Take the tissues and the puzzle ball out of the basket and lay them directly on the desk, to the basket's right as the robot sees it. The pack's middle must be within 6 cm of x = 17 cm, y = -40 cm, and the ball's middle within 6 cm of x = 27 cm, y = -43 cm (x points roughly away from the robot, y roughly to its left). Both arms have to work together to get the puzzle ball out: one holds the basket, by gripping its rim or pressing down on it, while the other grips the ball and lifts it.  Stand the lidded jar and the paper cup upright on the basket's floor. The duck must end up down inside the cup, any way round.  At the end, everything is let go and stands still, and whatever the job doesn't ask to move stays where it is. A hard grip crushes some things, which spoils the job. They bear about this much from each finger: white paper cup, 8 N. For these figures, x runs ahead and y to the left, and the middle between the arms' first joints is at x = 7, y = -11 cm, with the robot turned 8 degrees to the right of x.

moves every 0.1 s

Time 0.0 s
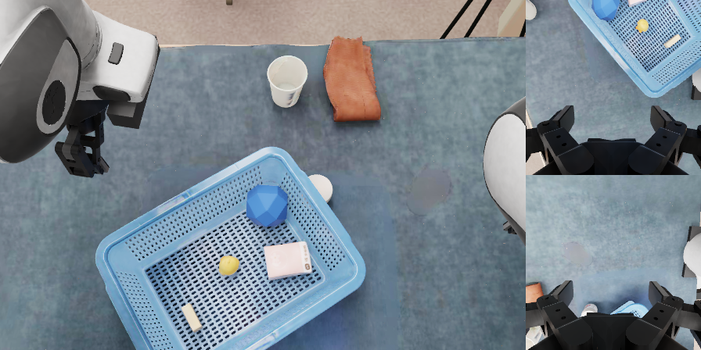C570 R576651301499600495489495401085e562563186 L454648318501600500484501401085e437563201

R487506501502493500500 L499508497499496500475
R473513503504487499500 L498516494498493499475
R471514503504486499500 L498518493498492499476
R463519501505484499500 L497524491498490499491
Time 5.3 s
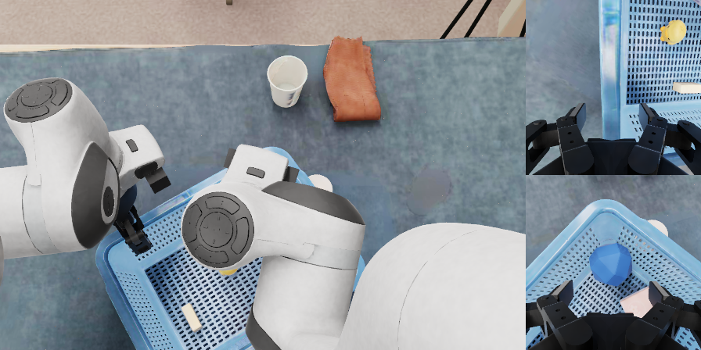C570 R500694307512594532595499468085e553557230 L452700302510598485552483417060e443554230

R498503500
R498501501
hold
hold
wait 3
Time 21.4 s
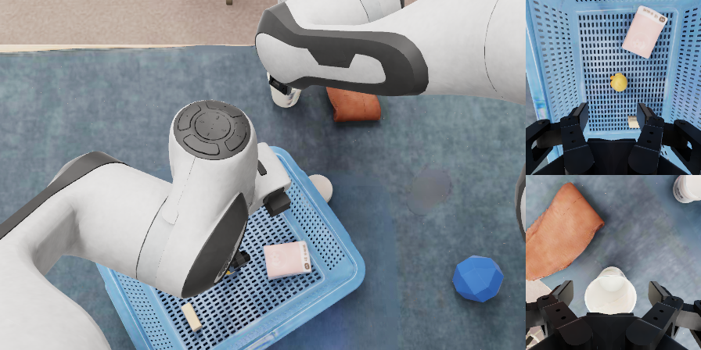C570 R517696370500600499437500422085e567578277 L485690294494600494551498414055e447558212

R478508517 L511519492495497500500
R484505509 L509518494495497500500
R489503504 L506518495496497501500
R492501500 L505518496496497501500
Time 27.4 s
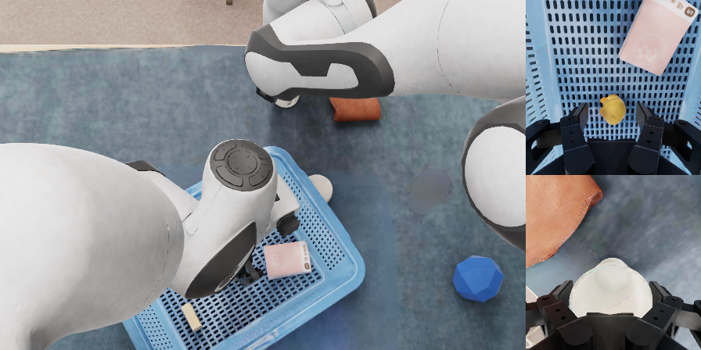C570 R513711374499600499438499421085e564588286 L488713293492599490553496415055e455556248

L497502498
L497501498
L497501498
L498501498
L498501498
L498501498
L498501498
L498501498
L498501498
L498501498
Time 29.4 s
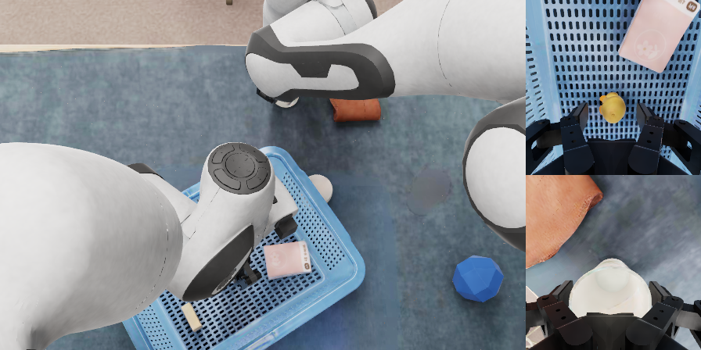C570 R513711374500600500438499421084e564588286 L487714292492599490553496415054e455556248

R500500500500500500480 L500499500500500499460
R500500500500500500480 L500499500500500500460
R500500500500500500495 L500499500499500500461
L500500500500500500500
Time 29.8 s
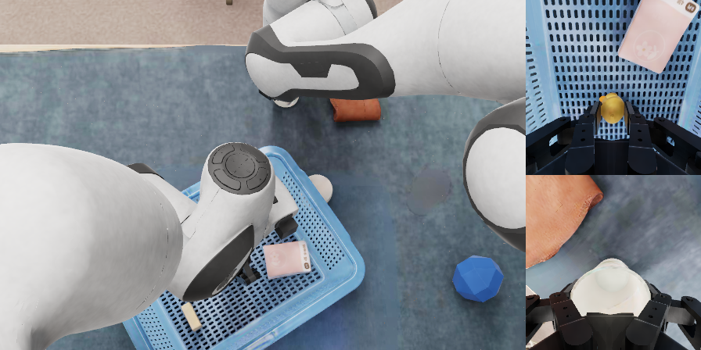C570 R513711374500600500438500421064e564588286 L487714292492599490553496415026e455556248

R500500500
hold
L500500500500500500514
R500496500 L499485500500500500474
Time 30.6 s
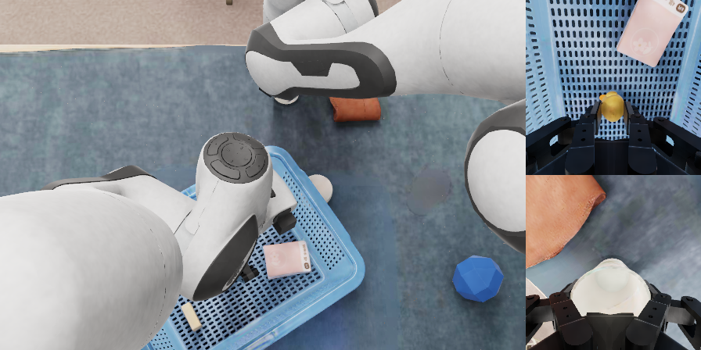C570 R513709375500600501438501421064e564586285 L486707292492599488554495416025e455555237

R499482497 L489442508504501498475
R499485496 L491451506503501498475
R498477493 L480449509504501497490
R497468492497500501500 L467447512503501496490
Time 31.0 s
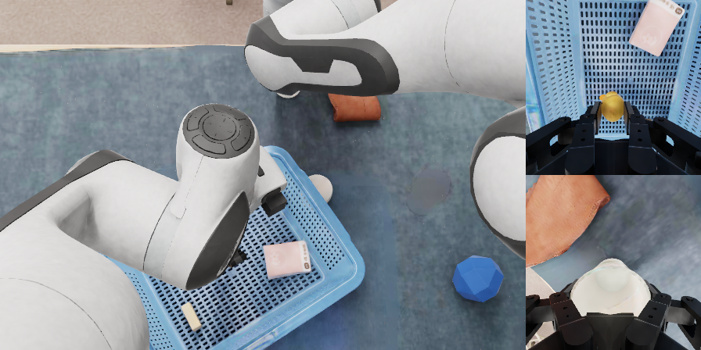C570 R513704376501600503438503421064e564584283 L482694296491599491554497416025e451557219

R495462488497501501500 L459455514503501495490
R493458484496501502500 L454464515503501496490
R491457480496500502500 L452474514503502497490
R492467481496500502500 L463482508502502498490
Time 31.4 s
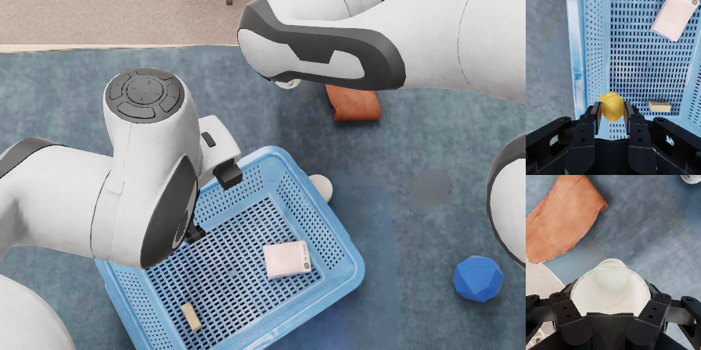C570 R512693374502600503438504422064e564579278 L469685302496600494555498416025e448560208

R489470474496499502500 L464487509502502498490
R487472468496499503500 L463490510502503499490
R484470462496499503500 L458491513502503499490
R487474466496499503500 L465492511502502498490
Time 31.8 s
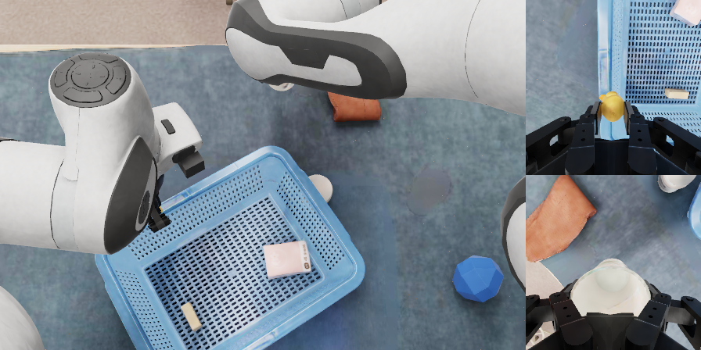C570 R510686369502600503438503422064e563574273 L459684305496600495554498416025e449560208

R486478461496499502500 L464492513502502498490
R484482457496500502500 L463493515502502498490e507499504
R481486451496500502500 L459494518503502498490e506497510
R484488459497500502500 L467495515502502498490
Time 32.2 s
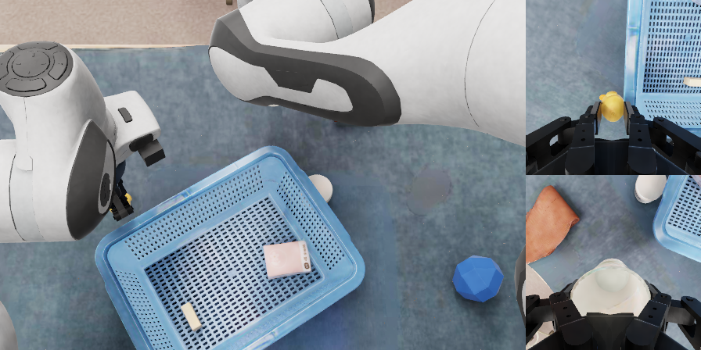C570 R505680357502600501439502421064e561567264 L446683310497600498555500416025e451560209

R483491458498501502500 L472496514501502498490
R481493457498501503500 L476496514500503498490
R478495454498501504500 L476496516500503497490
R481496462498501504500 L480496515500503497490
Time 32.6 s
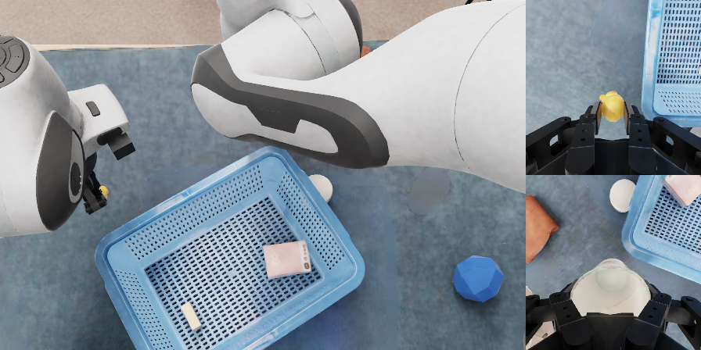C570 R501680345502600500439502421064e559563256 L438682312498600499554501416025e452559212

R481495461499501503500 L480496516500502497490
R479495459499501503500 L480496516500502498490
R476495455499501503500 L478496516500502498490
R478494462 L482496514500503498490
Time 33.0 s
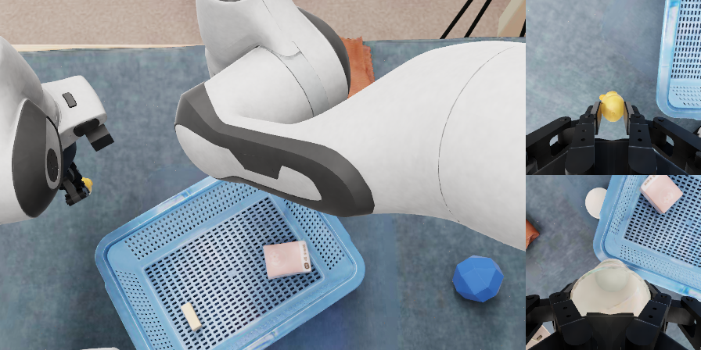C570 R497680334502600500439501421064e556561249 L432682315499600500555501416025e451557216

R478494461 L482496514500503498490
R477494459 L482496514500503498490
R475494455500501503500 L480496514
R478494462 L484496513
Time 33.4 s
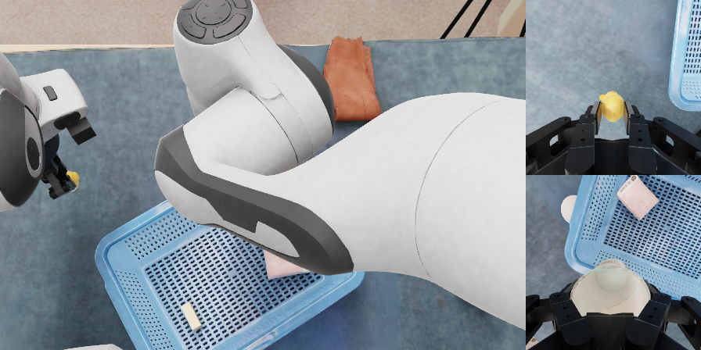C570 R493680324502600500438501421064e554559242 L427682317500600501554501416025e450557219

R478496461 L484497512
R477498460 L485497512
R475501456499501503500 L484496513
R478500463499500503500 L486496511
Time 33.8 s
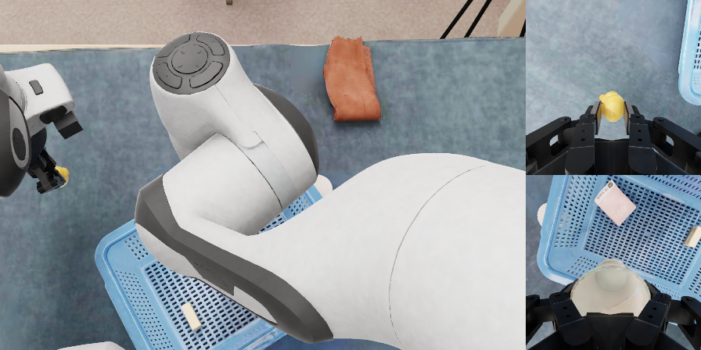C570 R488681312503600500438502421064e552557234 L423682319500600501554501416025e449556223

R478506464499500503500 L487496511
R478512465500501503500 L487496511
R476519462499501504500 L487496511
R479516468499501504500 L489496510
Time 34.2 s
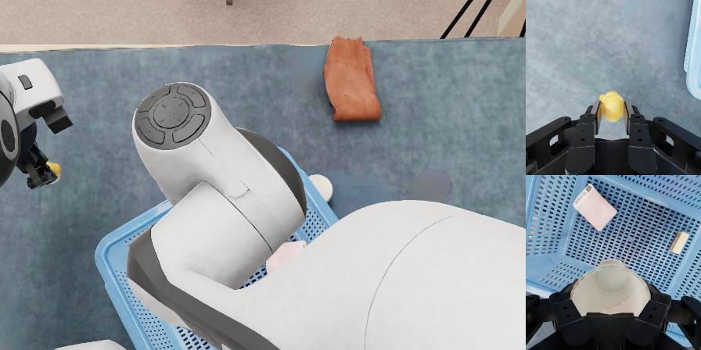C570 R484686302503600501438503421064e550557231 L420681321500600501554500416025e448555225

R480523474498500503500 L490497509
R481530479498500503500 L491497509
R481537482498500503500 L491496508
R480535484496499504500 L492496508
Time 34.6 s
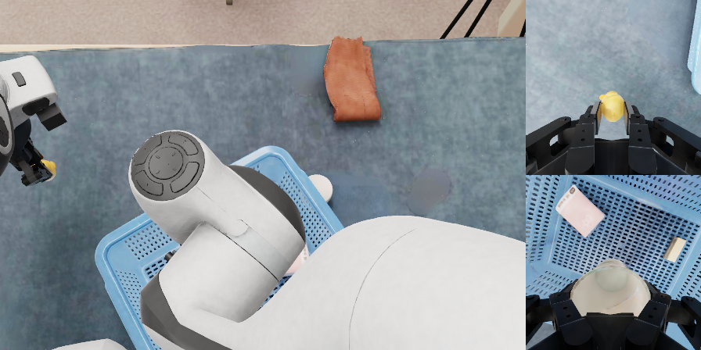C570 R483693296503600504438505422064e550558234 L418682322500600501554500416025e447555227

R480535487495499504500 L493496507
R482531493495499504500 L494496507
R484528497496500503500 L495496506
R485524498497500503500 L495496506
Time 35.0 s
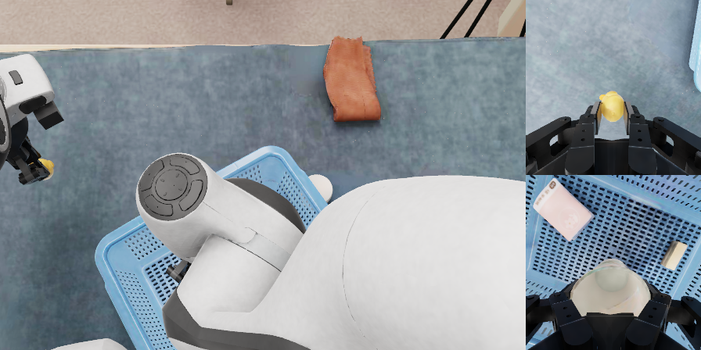C570 R482702294502600502438503422064e550560244 L417682322501600500554500416025e447555228

R485520499497500503500 L496496506
R485516500497500503500 L496496506
R485513501498500502500 L496496506
R485512502e491509518 L496496506
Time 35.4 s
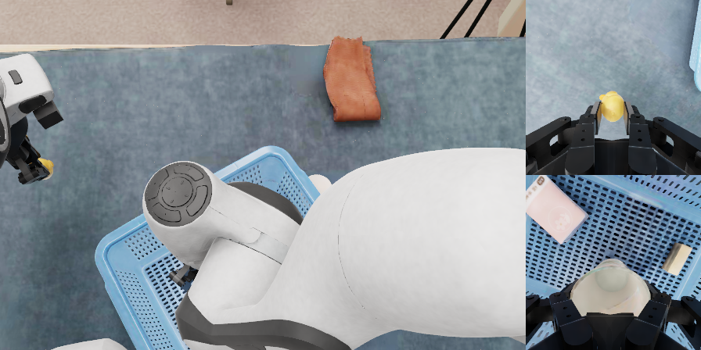C570 R482706293501600501438502422064e550562250 L417682322501600500554500416025e447555228

R485512502 L496496506
R485512503 L496497505
R485510503 L498498503
R486507504
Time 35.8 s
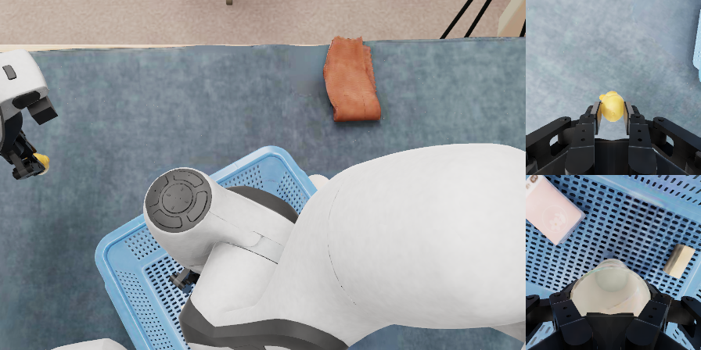C570 R482709292502600501438502422064e548563251 L415681324501600501553501415025e446555229

R486505504 L502499499
R486504505 L502499498
R486503505 L502499498
R486503505 L502499498
R486503504 L502499498
R486503504 L502499498
R486503504 L502499499
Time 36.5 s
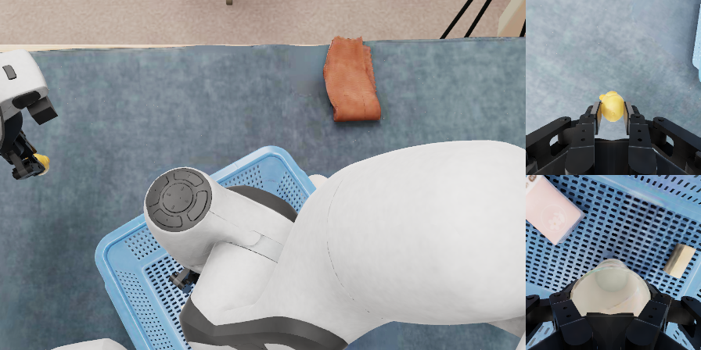C570 R481709292501600501438502422064e548563252 L415681324501600501552500415025e446555229

R486503504 L502498499
R486503504 L502498500
R488504504 L502498500
R492504502 L501498500
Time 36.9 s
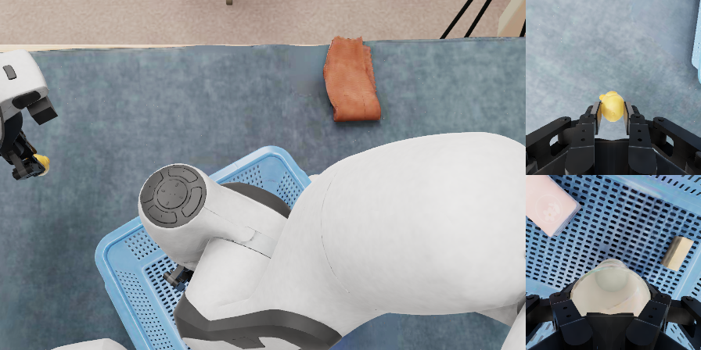C570 R479710293500600501438500422064e548564253 L415681324501600500552500415025e446555229

R497503501 L502498500
L502498500
L502498500
L502498500
L501498500
L501499500
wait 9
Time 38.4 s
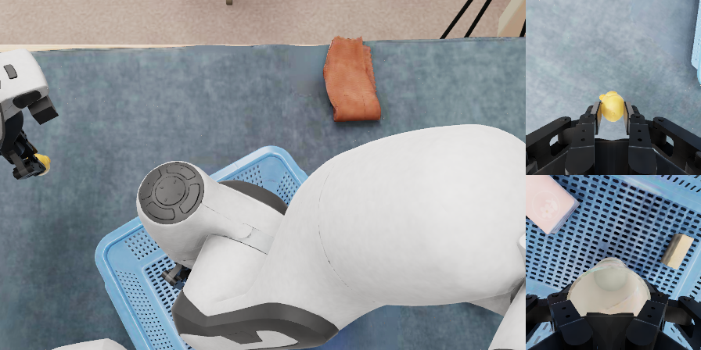C570 R478710293500600500438500422064e547565255 L416681324501600500552500415025e446555229

R500499500500500500521
R500498500500500500521
R500483500500500500520
R499467501500500500508
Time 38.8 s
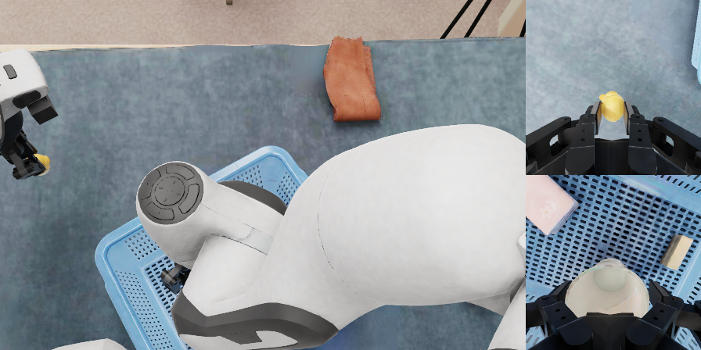C570 R478710293500600499438499422085e547564253 L416681324501600500552500415025e446555229

R502450501500495497500
R508437504501490493500
R523439505501485488500
R534447504501483485500
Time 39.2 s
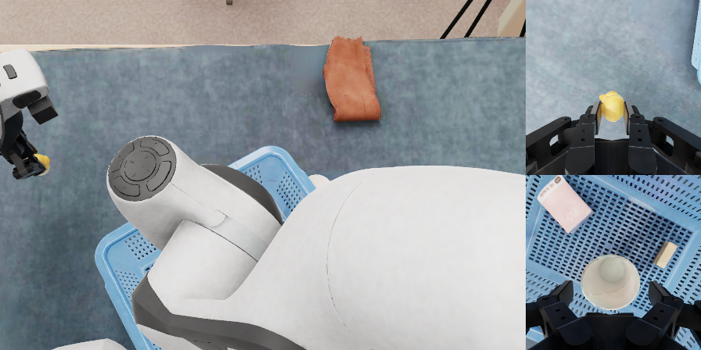C570 R480697294509600498447503415085e549560243 L416681324501600500552500415025e446555229

R544464501499481484500
R549479500497481485500
R551492499494481485500
R553500500494481485500
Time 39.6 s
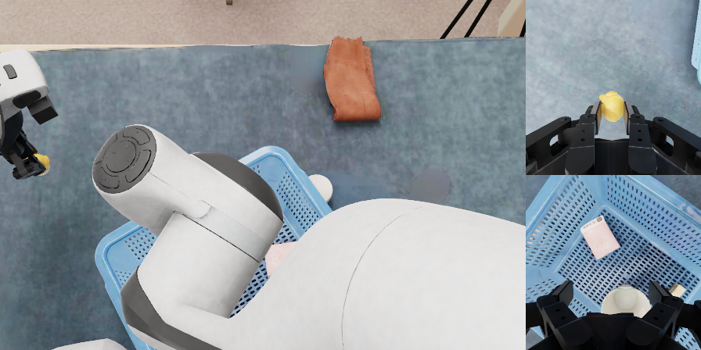C570 R490690294524597498463507407085e550558235 L416681324501600500552500415025e446555229

R540502501496486489500
R532511501496487490500
R524517501495487490500
R520522500494487490500
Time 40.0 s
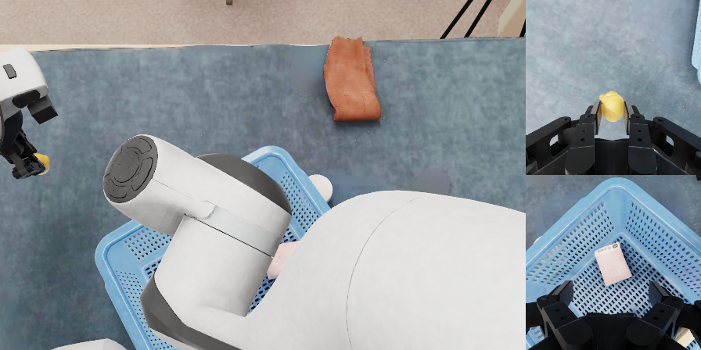C570 R502693295538592499480508402085e550558237 L416681324501600500552500415025e446555229

R512519498494491494500
R505518499494493496500
R501514501495495496500
R499512502496495496500
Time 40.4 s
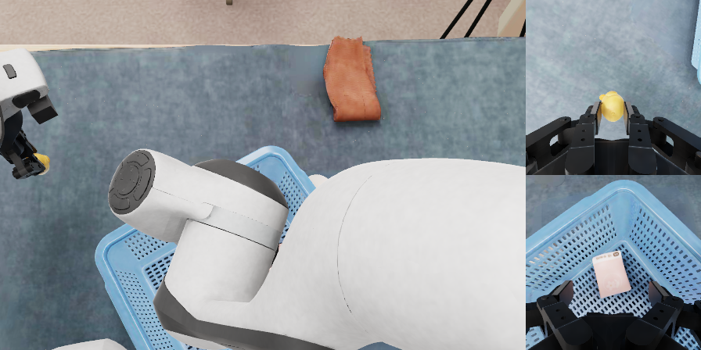C570 R505698294543590498488504401085e550560245 L416681324501600500552500415025e446555229

R498511502496496496500
R497510501497497496500
R497510500497497496500
R497509500497497496500
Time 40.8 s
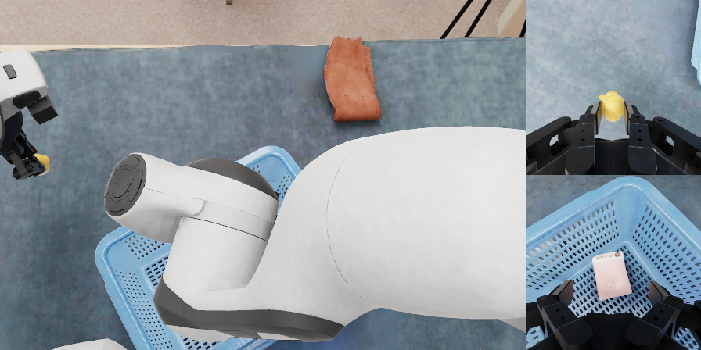C570 R505702294547588498492501400085e549563251 L416681324501600500552500415025e446555229

R497509500497497497500e493508513
R497506500498498498500e494505508
R498502501
R498498501
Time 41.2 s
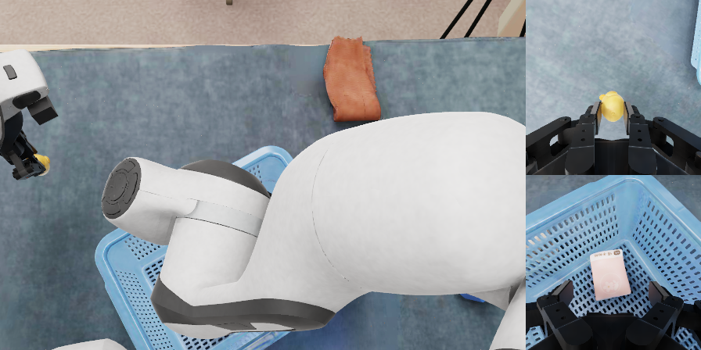C570 R505705294550587496495499400085e547565255 L416681324501600500552500415025e446555229

R498496502
R498496502
R499496502
R499497501
R499497501
R499497501
R499497501
R499497501
R499497501
R499497501
